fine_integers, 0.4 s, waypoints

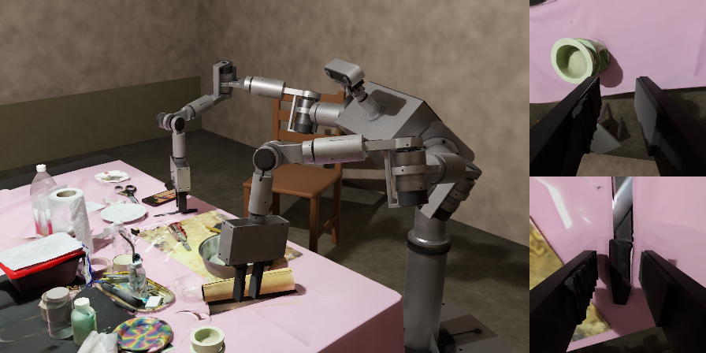R 745 -445 29, 1 0 -100, -8 -100 0, 38. L 825 429 181, 17 4 -98, -96 -22 -17, 30. Base. Camera 1220 1514 866, -35 -87 -34, -93 37 0
74500,-44513,2936,-31367,1326,-167,3797,82523,42850,18101,-23462,18685,-1628,3001,0,0,0

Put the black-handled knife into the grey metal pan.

74360,-44723,1303,-31380,1323,-184,3752,82525,42839,18076,-23428,18644,-1687,2847,0,0,3
